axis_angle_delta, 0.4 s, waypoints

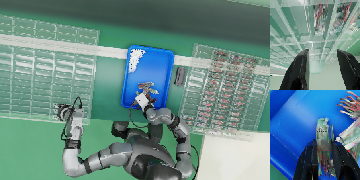R 199 90 22, 23 37 -90, 85 -52 0, 20. L 1 456 70, -21 55 -81, -97 -25 8, 38. Camera 341 302 991, -12 -17 -98, 39 -91 11

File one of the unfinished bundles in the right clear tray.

right position: 0.0 0.0 3.7; rotation: 0.85 -0.53 0.02 10.9; gripper: 0.0
left position: 0.0 0.0 0.0; rotation: 0.60 0.58 -0.56 0.2; gripper: 3.8
